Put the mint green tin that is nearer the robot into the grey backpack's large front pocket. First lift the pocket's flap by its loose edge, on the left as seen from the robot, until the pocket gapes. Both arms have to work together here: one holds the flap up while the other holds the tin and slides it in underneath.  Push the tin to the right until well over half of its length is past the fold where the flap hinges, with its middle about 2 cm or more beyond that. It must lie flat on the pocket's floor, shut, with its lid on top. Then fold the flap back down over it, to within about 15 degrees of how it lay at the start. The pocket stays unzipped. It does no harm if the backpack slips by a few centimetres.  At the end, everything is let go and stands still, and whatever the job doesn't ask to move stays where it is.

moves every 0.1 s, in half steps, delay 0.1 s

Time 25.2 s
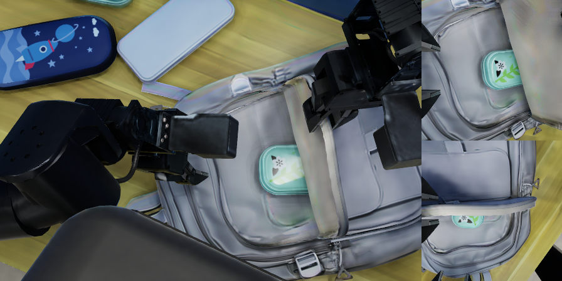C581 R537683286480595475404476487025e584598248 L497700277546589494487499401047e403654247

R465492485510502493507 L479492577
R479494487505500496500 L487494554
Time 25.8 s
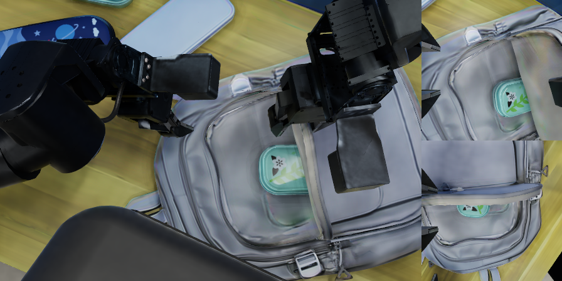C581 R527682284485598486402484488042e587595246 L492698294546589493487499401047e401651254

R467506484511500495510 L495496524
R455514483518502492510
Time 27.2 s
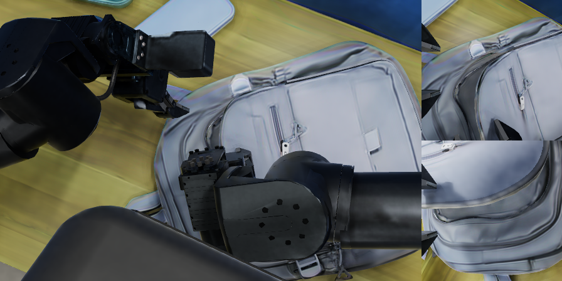C581 R504700275505593537402511486052e580619243 L491698299546589494488500401047e401651257

R494522487
R497518488503498497500
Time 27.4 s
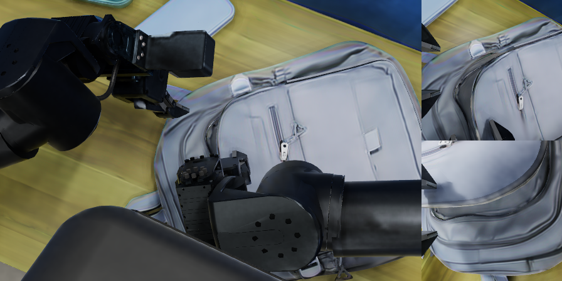C581 R503703275506592539402512486052e579621242 L491698299546589494488500401047e401651257

R499516492505498498500
R498518490e496524486
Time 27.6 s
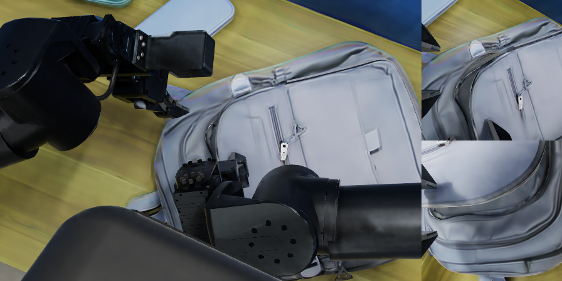C581 R503704274506591541402514485052e578622242 L491698299546589494488500401047e401651257

R499516492503500497500e495526485
R499516494
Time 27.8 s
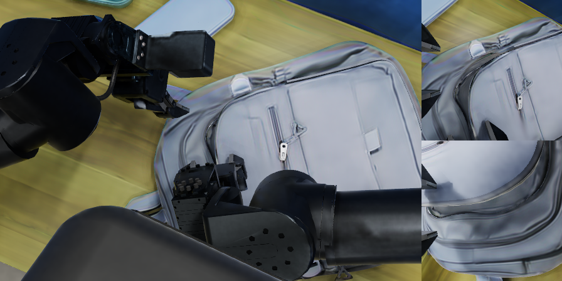C581 R502705274507590543402514485052e578624241 L491698299546589494488500401047e401651257

R499514492502500499500
R498508495
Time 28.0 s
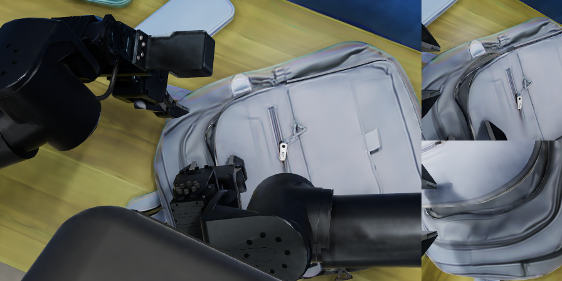C581 R502706274508589544402516486052e577625240 L491698299546589494488500401047e401651257

R499506494
R500504496
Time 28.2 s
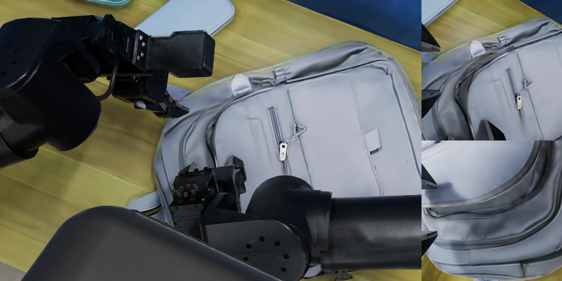C581 R502707274508589544402516486052e577626240 L491698299546589494488500401047e401651257

R500504496
R500504496
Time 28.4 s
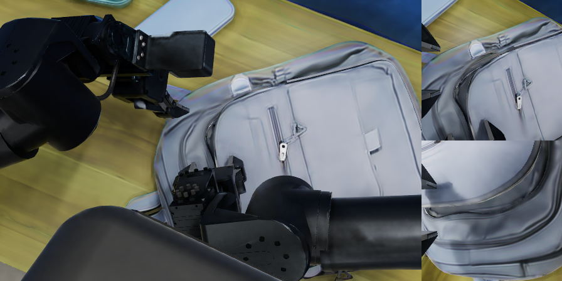C581 R502707274508589544402516486052e577626240 L491698299546589494488500401047e401651257

R501502497
hold
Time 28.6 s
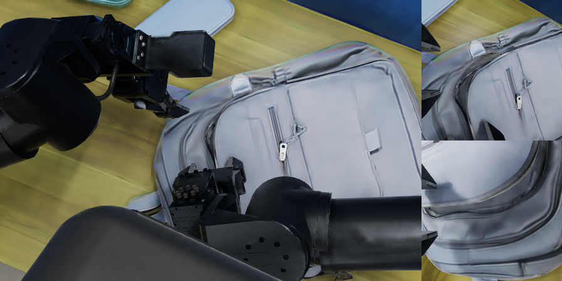C581 R502707273508589544402515485052e577626240 L491698299546589494488500401047e401651257

hold
R500480500
R500458500
R501424502500500500521
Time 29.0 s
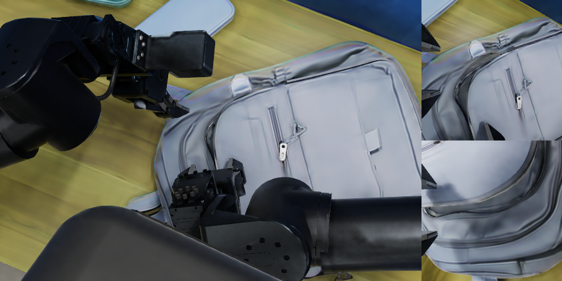C581 R502705273508590544402515485052e578625240 L491698299546589494488500401047e401651257

R502404504502500499520
R500434509503498501514
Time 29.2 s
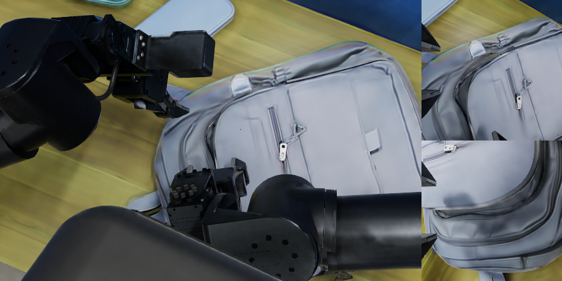C581 R502697272508590543402516486063e579623241 L491698299546589494488500401047e401651257

R501474508
R503496503
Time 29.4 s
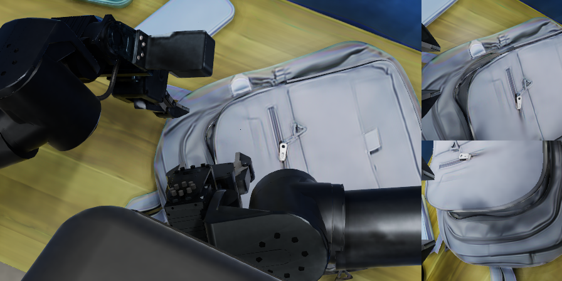C581 R502692273507590544402515485071e580620242 L491698299546589494488500401047e401651257

hold
hold
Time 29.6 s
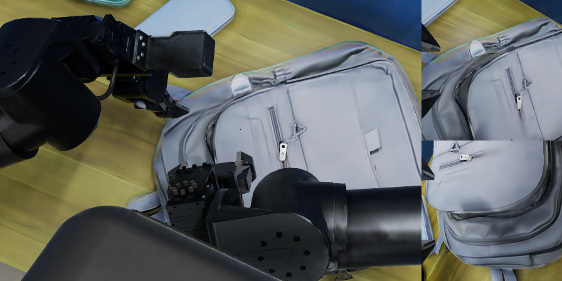C581 R502692273507590544402515485071e580620242 L491698299546589494488500401047e401651257

hold
hold
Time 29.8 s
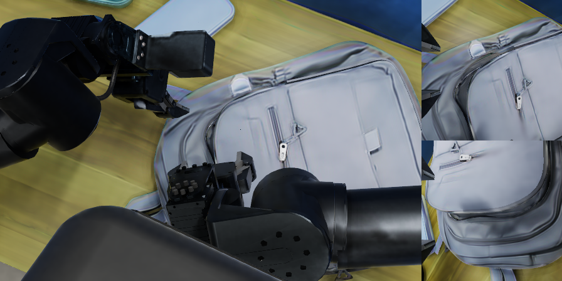C581 R502692273507590544402515485071e580620242 L491698299546589494488500401047e401651257

hold
hold
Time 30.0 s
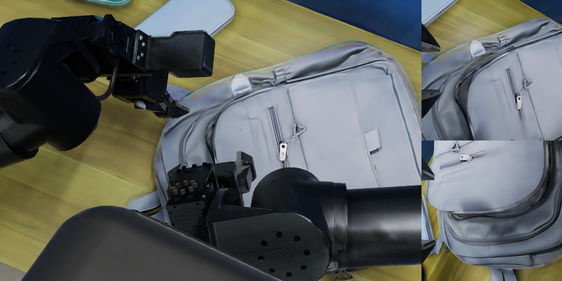C581 R502692273507590544402515485071e580620242 L491698299546589494488500401047e401651257

hold
hold
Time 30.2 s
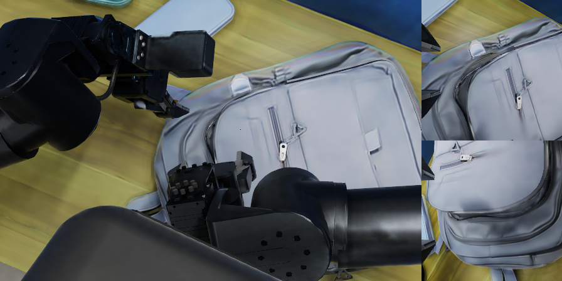C581 R502692273507590544402515485071e580620242 L491698299546589494488500401047e401651257

hold
hold
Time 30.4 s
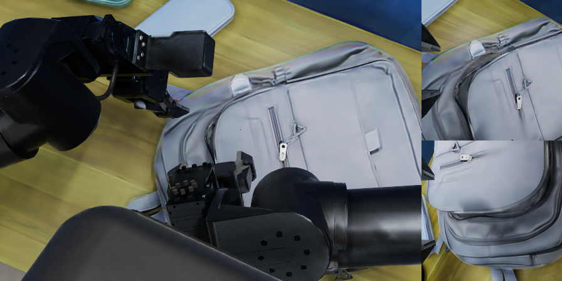C581 R502692273507590544402515485071e580620242 L491698299546589494488500401047e401651257

hold
hold
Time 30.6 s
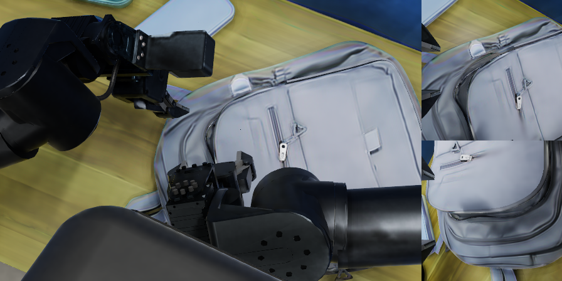C581 R502692273507590544402515485071e580620242 L491698299546589494488500401047e401651257

done
